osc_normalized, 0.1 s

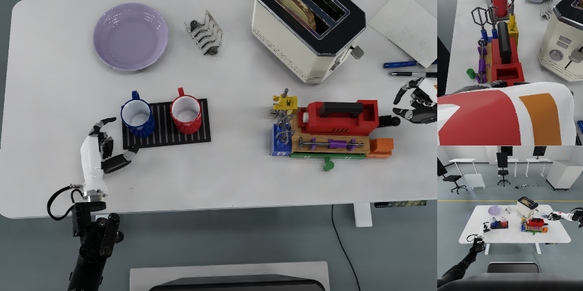R 488 -355 168, 13 77 -62, 99 -17 0, 8, tips -49 114 193, -56 147 212, -55 106 159, -75 108 152, -96 111 146. L 482 249 62, 68 -73 10, 73 68 -1, 78, tips 32 88 188, 35 195 196, 42 129 142, 58 138 132, 77 146 123. Camera 166 35 1075, 26 -1 -97, -3 -100 0

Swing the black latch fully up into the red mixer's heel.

[-0.005, -0.054, -0.042, 0.009, 0.002, -0.027, 0.87, 0.000, 0.000, 0.000, 0.000, 0.000, 0.000, 0.000, 0.000, 0.000, 0.000, 0.000, 0.000, 0.000, 0.000, 0.000, 0.000, 0.000, 0.000, 0.000, 0.000, 0.000, -0.63, 0.000, 0.000, 0.000, 0.000, 0.000, 0.000, 0.000, 0.000, 0.000, 0.000, 0.000, 0.000, 0.000, 0.000, 0.000]
